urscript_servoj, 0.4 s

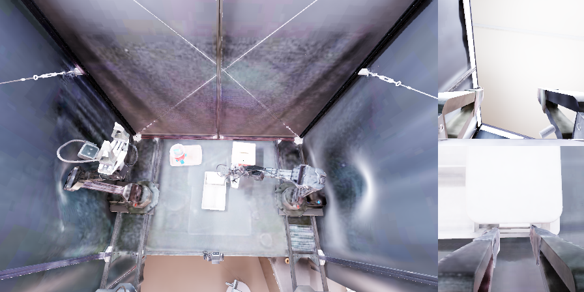R joints -19 3 34 22 23 -34, 116 -57 84, 4 53 -85, 100 -5 1, 22. L joints 0 -45 20 -16 -52 4, 62 313 752, 25 -22 94, -96 7 27, 64. Camera -202 0 1256, 42 -1 -91, 1 -100 1
servoj([-0.3399, 0.0489, 0.5932, 0.3762, 0.3941, -0.6003]) # right
rq_move(165) # right
servoj([-0.0004, -0.7909, 0.3451, -0.2797, -0.9133, 0.0783]) # left
rq_move(0) # left

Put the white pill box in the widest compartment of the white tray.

servoj([-0.3387, 0.0666, 0.5847, 0.3695, 0.4072, -0.5968]) # right
rq_move(255) # right
